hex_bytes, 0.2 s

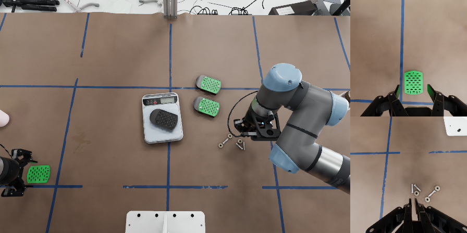R 273 744 197, 1 98 -21, -100 1 0, 13. L -489 750 51, 0 100 0, -2 0 100, 78. Camera 786, 1 94 33, 100 -1 0

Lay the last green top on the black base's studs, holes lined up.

834807816800800800D9F7F98078338008008003C0
